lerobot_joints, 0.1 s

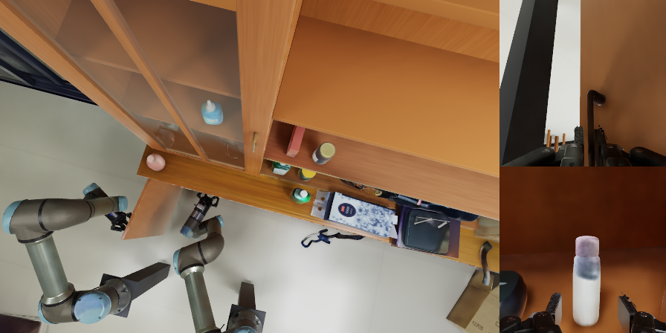R joints 124 28 43 -235 -141 193, 609 23 49, 94 -30 -18, -30 -95 1, 54. L joints 106 -32 114 -119 -118 161, 275 394 194, -54 -65 -54, 77 -64 0, 12. Camera 444 -223 1919, 18 4 -98, 22 -98 0
{"right_j1.pos": 124.4, "right_j2.pos": 28.2, "right_j3.pos": 42.8, "right_j4.pos": -235.4, "right_j5.pos": -140.6, "right_j6.pos": 192.8, "right_grip.pos": 61, "left_j1.pos": 106.2, "left_j2.pos": -32.4, "left_j3.pos": 113.5, "left_j4.pos": -118.5, "left_j5.pos": -118.2, "left_j6.pos": 161.0, "left_grip.pos": 14}

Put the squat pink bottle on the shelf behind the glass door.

{"right_j1.pos": 125.7, "right_j2.pos": 25.7, "right_j3.pos": 47.3, "right_j4.pos": -237.2, "right_j5.pos": -141.9, "right_j6.pos": 193.5, "right_grip.pos": 61, "left_j1.pos": 106.2, "left_j2.pos": -32.4, "left_j3.pos": 113.5, "left_j4.pos": -118.5, "left_j5.pos": -118.2, "left_j6.pos": 161.0, "left_grip.pos": 13}
